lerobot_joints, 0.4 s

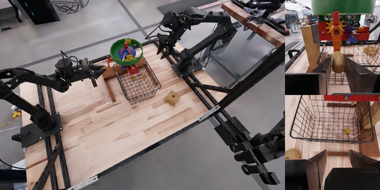R joints -16 42 50 -63 -9 -14, 31 -263 209, 1 58 -81, 100 1 1, 36. L joints 28 91 27 60 30 3, 112 61 179, -3 -100 -8, -100 4 -3, 19. Camera -445 102 774, 44 -23 -87, -46 -89 1
{"right_j1.pos": -16.3, "right_j2.pos": 42.0, "right_j3.pos": 50.5, "right_j4.pos": -62.9, "right_j5.pos": -8.8, "right_j6.pos": -14.4, "right_grip.pos": 45, "left_j1.pos": 27.9, "left_j2.pos": 91.2, "left_j3.pos": 26.8, "left_j4.pos": 59.7, "left_j5.pos": 29.7, "left_j6.pos": 3.5, "left_grip.pos": 23}

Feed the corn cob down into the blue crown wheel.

{"right_j1.pos": -16.3, "right_j2.pos": 42.0, "right_j3.pos": 50.5, "right_j4.pos": -62.9, "right_j5.pos": -8.8, "right_j6.pos": -14.4, "right_grip.pos": 46, "left_j1.pos": 32.6, "left_j2.pos": 91.8, "left_j3.pos": 30.4, "left_j4.pos": 56.1, "left_j5.pos": 34.5, "left_j6.pos": 3.8, "left_grip.pos": 0}
